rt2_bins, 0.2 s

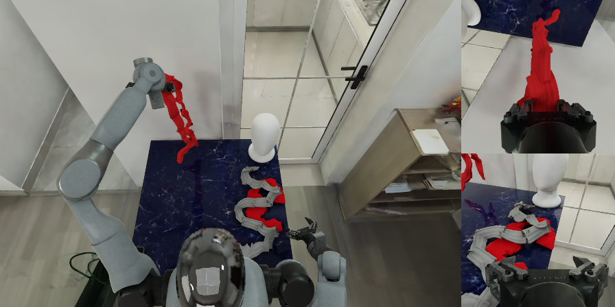R 297 -353 159, 78 19 -59, 25 -97 2, 102. L 734 194 577, 62 0 -79, -12 99 -9, 40. Camera -85 -33 1344, 55 -3 -84, -5 -100 0

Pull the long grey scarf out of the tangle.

0 128 128 128 128 128 128 0 139 146 140 121 118 134 255
